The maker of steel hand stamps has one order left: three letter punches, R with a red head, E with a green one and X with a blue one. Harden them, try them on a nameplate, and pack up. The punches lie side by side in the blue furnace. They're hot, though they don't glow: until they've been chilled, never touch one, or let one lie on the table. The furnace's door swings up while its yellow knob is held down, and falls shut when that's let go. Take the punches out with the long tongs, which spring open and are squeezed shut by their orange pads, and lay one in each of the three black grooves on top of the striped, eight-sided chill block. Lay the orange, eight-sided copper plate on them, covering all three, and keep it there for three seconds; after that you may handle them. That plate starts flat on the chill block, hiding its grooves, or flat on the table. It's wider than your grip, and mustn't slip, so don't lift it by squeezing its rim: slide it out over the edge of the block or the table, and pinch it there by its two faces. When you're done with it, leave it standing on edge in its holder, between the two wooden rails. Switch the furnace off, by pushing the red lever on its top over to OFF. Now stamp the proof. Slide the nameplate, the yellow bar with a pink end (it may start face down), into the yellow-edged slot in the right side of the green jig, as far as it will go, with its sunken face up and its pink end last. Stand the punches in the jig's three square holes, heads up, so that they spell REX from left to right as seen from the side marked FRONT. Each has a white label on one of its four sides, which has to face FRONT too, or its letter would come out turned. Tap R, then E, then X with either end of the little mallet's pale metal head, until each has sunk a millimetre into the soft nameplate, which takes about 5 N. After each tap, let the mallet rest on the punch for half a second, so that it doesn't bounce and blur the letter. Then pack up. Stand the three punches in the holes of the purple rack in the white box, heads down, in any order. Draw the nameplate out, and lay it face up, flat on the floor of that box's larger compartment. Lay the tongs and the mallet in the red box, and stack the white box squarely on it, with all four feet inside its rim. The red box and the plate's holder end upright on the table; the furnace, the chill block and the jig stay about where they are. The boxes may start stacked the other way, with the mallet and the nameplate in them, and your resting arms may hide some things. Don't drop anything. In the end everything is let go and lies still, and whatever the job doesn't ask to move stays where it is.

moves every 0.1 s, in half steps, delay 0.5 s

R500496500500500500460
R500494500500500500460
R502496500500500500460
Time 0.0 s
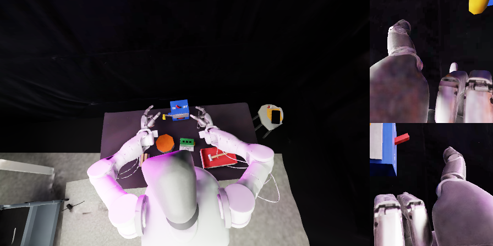C568 R510752368408495539468452418094e594706285 L446752376575483564450548572094e392713266

R502500500500500500477
R500500500500500500489
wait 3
R499500498e500502498
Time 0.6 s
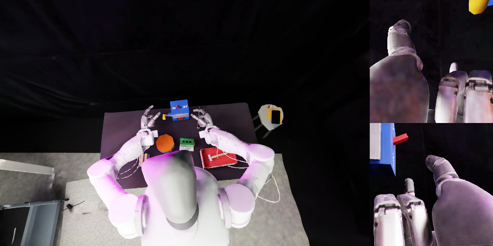C568 R510751368408495538468452418033e594706285 L446752376575483564450548572094e392713266

R496500491500498502500e503506495
R492502482501494502500e505514487
R488502471503492505500e509522480
R487502460503490507500e513526472
R488502454503488505500e515528464
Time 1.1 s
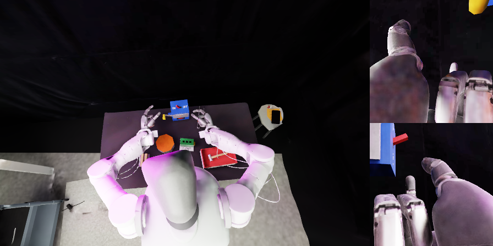C568 R510751368408495538469452418027e594706284 L446752376575483564450548572094e392713266

R492500449505486503500e516530459
R496498446507486504500e520530451
R502496441510486502500e521530445
R508496438511486498500e523526440
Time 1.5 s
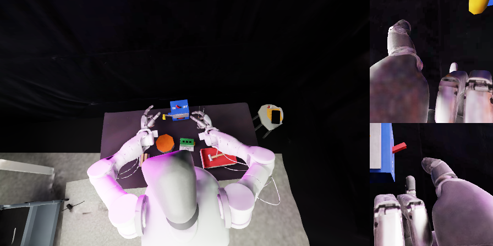C568 R508751363406492534474453416027e595709281 L446752376575483564450548572094e392713266

R515498438514486493500e523522436
R522500435515486489500e524516432
R528504435514486485500e525508428
R532508434515486479500e525502428
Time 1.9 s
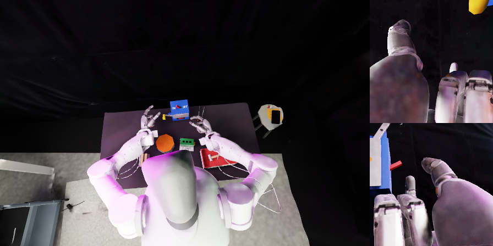C568 R507751352404488523484457411027e599716272 L446752376575483564450548572094e392713266

R537512433517486473500e525494428
R538518433516484467500e524486432
R542524434515484462500e523480436
R544530436516484461500e523474440
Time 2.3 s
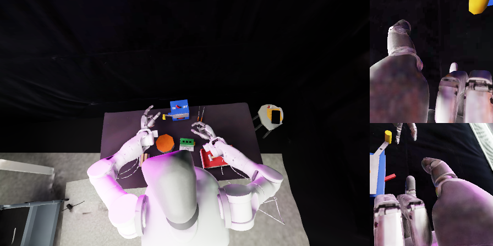C568 R510750338401492511492468406027e604720258 L446752376575483564450548572094e392713266

R546534437515482456500e521470445
R547534441513482454500e520466451
R550534446511484453500e518464457
R551534450509484455500e515462462
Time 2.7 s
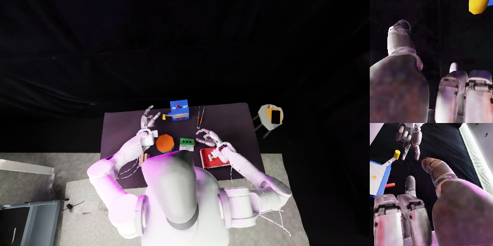C568 R518754324401513500498481402027e609718243 L446752376575483564450548572094e392713266

R550532454509482455500e513462470
R546530462508482457500e511464478
R543526467507484461500e510468482
R539520472508486467500e508470485
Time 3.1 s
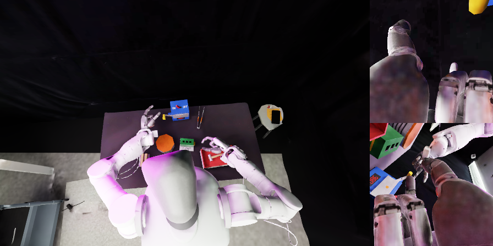C568 R529761311411545491506492401027e613712232 L446752376575483564450548572094e392713266

R536516478507488471500e507474489
R528512484504490476500e506478493
R519508490502494484500e503486497
R512504495502496490500e503492497
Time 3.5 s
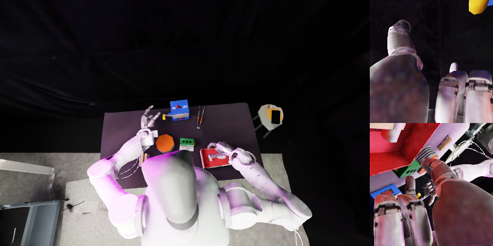C568 R540768303432572485517495402027e616704226 L446752376575483564450548572094e392713266

R505502497e500496498
hold
hold
hold
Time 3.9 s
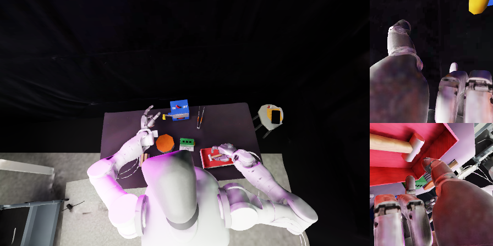C568 R547770299449584483523495403027e618699224 L446752376575483564450548572094e392713266

hold
R500502500
R500504500
R500506500
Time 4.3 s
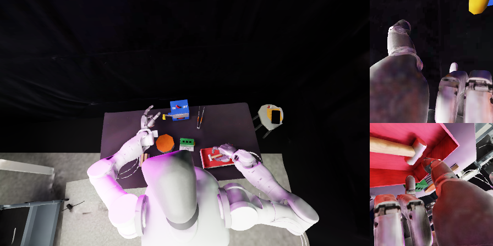C568 R548771298452586483524495403027e618699224 L446752376575483564450548572094e392713266

R500508500
R500506500
R500506502
R498506501
R498506500
R500508500
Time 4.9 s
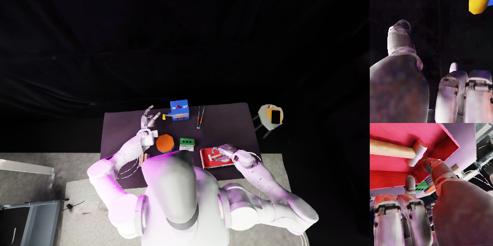C568 R548772298452586483525495403027e618699224 L446752376575483564450548572094e392713266

R501508502
R500506502
hold
R500504500
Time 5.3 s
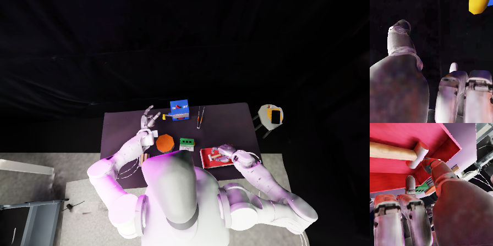C568 R548773298452586483525495403027e618699225 L446752376575483564450548572094e392713266

R502506500
R500508500
R500508500
R500506502
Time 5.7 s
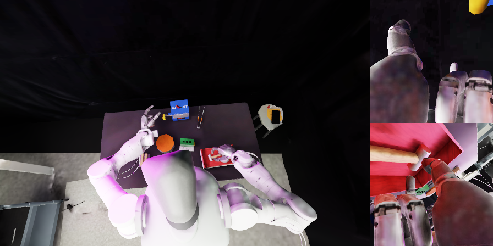C568 R548775298452586483525495403027e618700225 L446752376575483564450548572094e392713266

hold
R500504500
R500506500
R500506500
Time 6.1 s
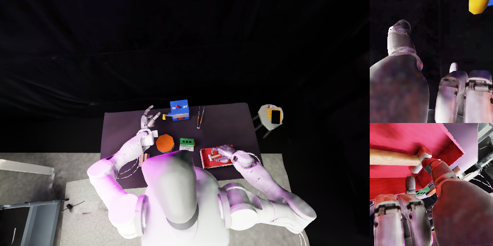C568 R548776298452586483525495403027e617701225 L446752376575483564450548572094e392713266

R500506500
R500508500
R500504502
R500504502
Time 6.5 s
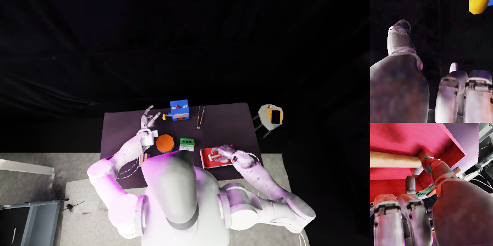C568 R548777298452586483525495403027e617701225 L446752376575483564450548572094e392713266

R500506500
R500506500
R498506500
R498506500
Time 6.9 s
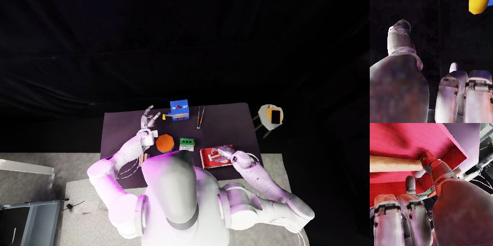C568 R548778298452586483525495403027e617702225 L446752376575483564450548572094e392713266

R500504500
R500504502
R500506502
R500508500
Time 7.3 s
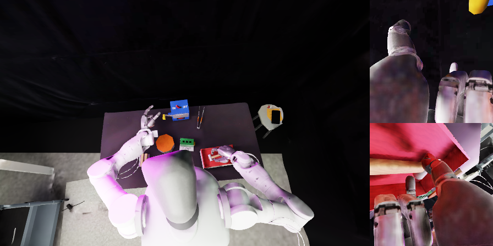C568 R548779298452586483525495403027e617703226 L446752376575483564450548572094e392713266

R500508500
R500506500
hold
R500502500500502500473
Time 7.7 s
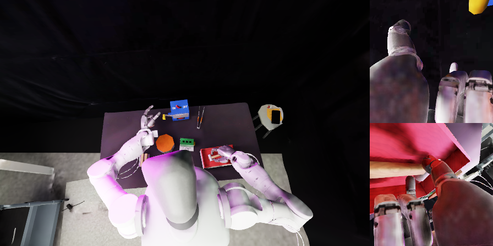C568 R548781298452586483525495403027e616704226 L446752376575483564450548572094e392713266

R500500500500502500473
R500500500500500500490
R500500500500500500490
R500500500500500500490
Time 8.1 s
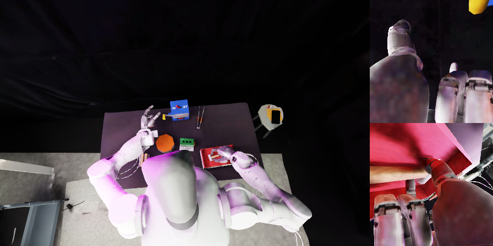C568 R548782298452586483525495403027e616705226 L446752376575483564450548572094e392713266

hold
hold
hold
hold
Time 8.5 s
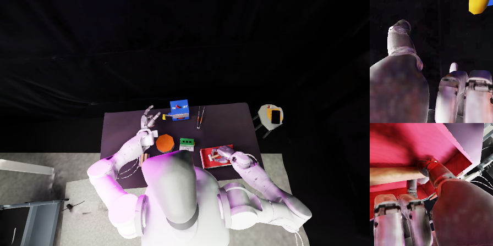C568 R548782298452586483524495403013e616704225 L446752376575483564450548572094e392713266

R500456500
R500410500
R499402498
R499410498
R500450498
R502488499
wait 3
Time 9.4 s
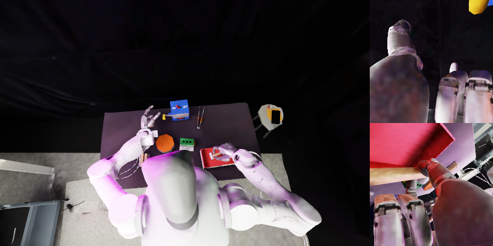C568 R548765298452586483524495403013e618696223 L446752376575483564450548572094e392713266

R493464529
R488430559
R493452539
R500488510
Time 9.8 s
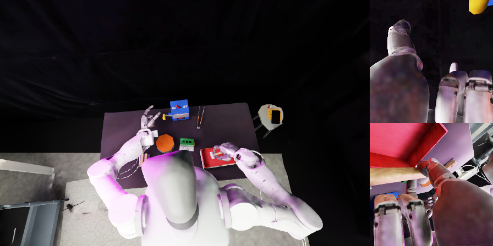C568 R548761298452586483524495403013e618695221 L446752376575483564450548572094e392713266

hold
hold
R505502505e500502500
R522504522502506500490e498508500
R542508541504514499490e495518497
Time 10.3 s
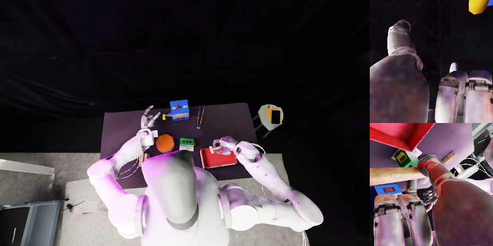C568 R547752305452586483524495403013e619694226 L446752376575483564450548572094e392713266

R560514557509520498490e493528494
R576518569509526498490e490536498
R588522578509530498490e485544501
R598526583509532498490e482552506
R600532581508532502490e478558513
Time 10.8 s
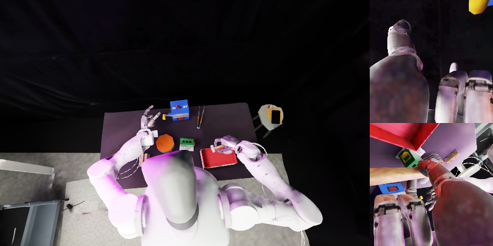C568 R550753309451586486521495402013e619696226 L446752376575483564450548572094e392713266

R596540580505532503490e474562523
R586548578505532505490e469564534
R572554577503530507490e465564545
R554560576501526506490e460560556
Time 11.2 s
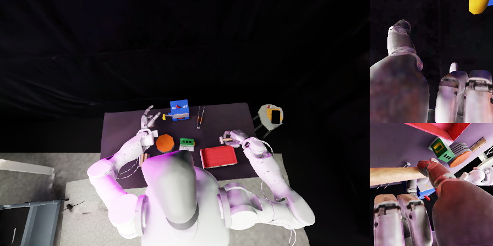C568 R566758324452588501501501400013e616704226 L446752376575483564450548572094e392713266

R531562575498522508490e458554566
R509560574496516507490e454546573
R490554576496512507490e452536581
R474546576495508505490e451524585
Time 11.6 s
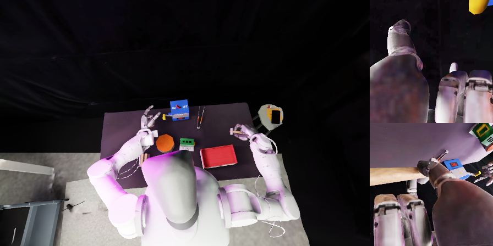C568 R586768340452586515477504403013e610717232 L446752376575483564450548572094e392713266

R464536574495504503490e451514585
R456526572495502503490e452504581
R452518565496498501490e455496576
R453508559496496499490e459490568
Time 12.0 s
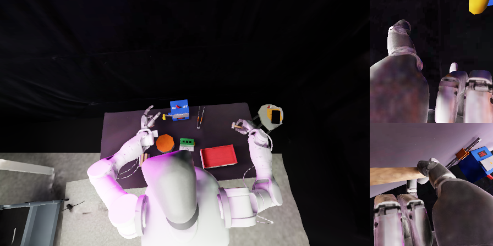C568 R591781356451585521463501407013e601727247 L446752376575483564450548572094e392713266

R459500550499498498490e464488557
R466496539499498498490e471488544
R477498529e478488534
R486496517499498498490e487492520
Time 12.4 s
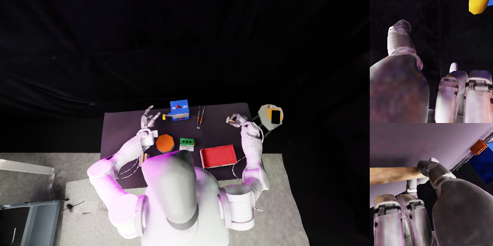C568 R583789371450584518460496408013e591730263 L446752376575483564450548572094e392713266

R494498507e496496507
hold
hold
hold
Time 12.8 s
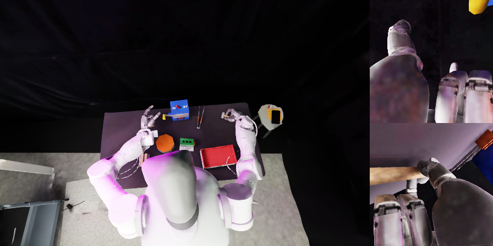C568 R576789380451585516461495408013e585728274 L446752376575483564450548572094e392713266

hold
R500502502504502499490
R500506502507502497490
R500508502505502497490
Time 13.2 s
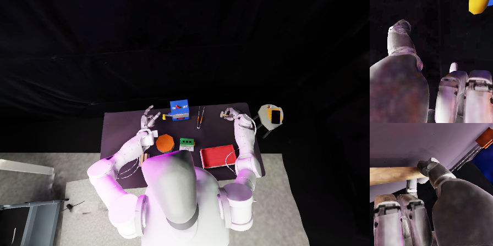C568 R574789382451586515462494408013e583727277 L446752376575483564450548572094e392713266

R500506502505502497490
R500508502505502497490
R500508500
R500508500
R498508500
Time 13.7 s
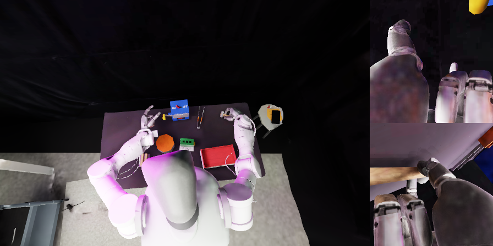C568 R575790382452586518461498408013e583728276 L446752376575483564450548572094e392713266

R498506501
R498506500
R498506500
R498508500
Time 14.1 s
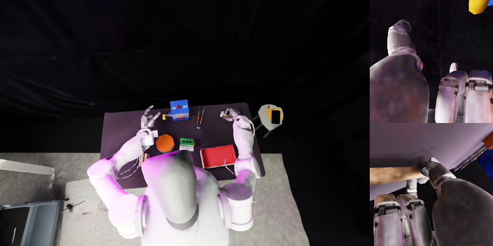C568 R575791383454586521460501408013e583728276 L446752376575483564450548572094e392713266

R498506500
R498502500500500500514
R498500500500500500514
R498500500500500500511
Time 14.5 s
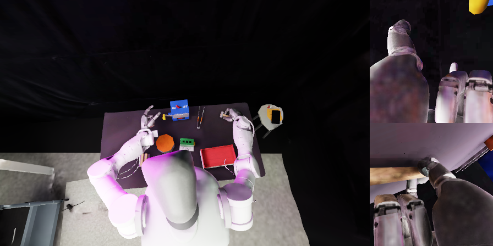C568 R575793383454586521460501408013e582728276 L446752376575483564450548572094e392713266

hold
hold
hold
hold
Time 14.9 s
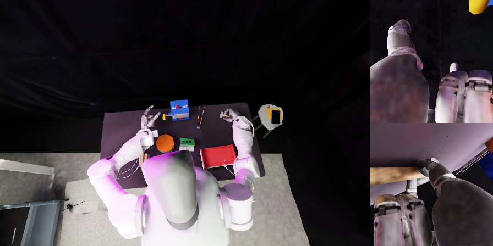C568 R575793383454586521460501408016e581728276 L446752376575483564450548572094e392713266

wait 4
R505468497
R510434492
R512414495
R505410497
R502448500
R502488500
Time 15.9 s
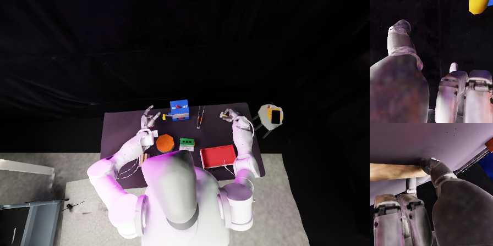C568 R574792382454586521460501408021e582728276 L446752376575483564450548572094e392713266

hold
hold
hold
R501500494e503500497
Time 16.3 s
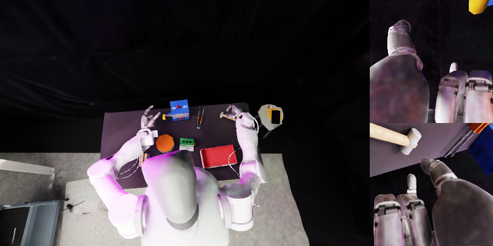C568 R575776382454586521460501408021e589728270 L446752376575483564450548572094e392713266

R504502482499496498500e510502484
R506504465499494496500e520504468
R505502446499490494500e528506451
R503502429498488491500e535504438
R495500417496484489500e539498431
R487496407495482488500e542490426
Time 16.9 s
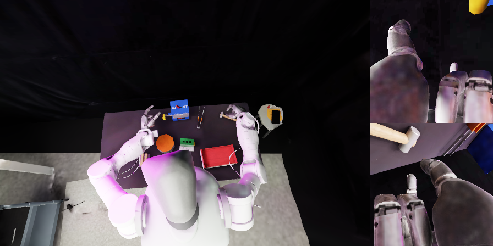C568 R576775381454587520460501408021e590728268 L446752376575483564450548572094e392713266

R475492397495478488500e543480424
R464490391493474486500e542472426
R455488388493472486500e538466433
R446488391493470488500e537462441
